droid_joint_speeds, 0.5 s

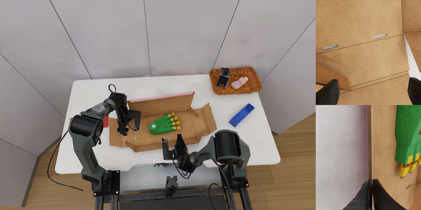R joints 84 109 -31 -77 43 61, 159 -77 46, 63 3 -78, 77 8 63, 3. L joints -19 108 -61 -4 62 76, 258 201 86, -22 1 -97, -97 4 22, 80. Camera -147 23 1051, 48 0 -88, -4 -100 -2

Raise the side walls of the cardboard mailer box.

[-0.27, -0.16, -0.10, 0.36, -0.24, -0.65, 1.00, 0.00, 0.00, -0.01, 0.00, 0.00, 0.00, 0.19]
